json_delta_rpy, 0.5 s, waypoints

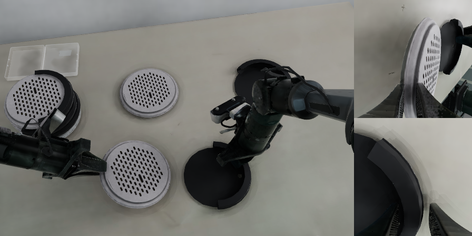R 281 -220 22, -6 11 -99, 42 -90 -12, 33. L 285 89 81, -7 -75 -65, -6 -65 76, 14. Camera 7 -28 709, 50 -8 -86, -16 -99 0

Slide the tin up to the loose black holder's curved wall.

{"right": {"position": {"x": -19.6, "y": -12.1, "z": 8.6}, "rotation": {"roll": 27.1, "pitch": -4.6, "yaw": -26.5}, "grip": 0.34}, "left": {"position": {"x": -0.1, "y": 0.1, "z": -0.1}, "rotation": {"roll": -0.1, "pitch": -0.1, "yaw": 0.0}, "grip": 0.00}}
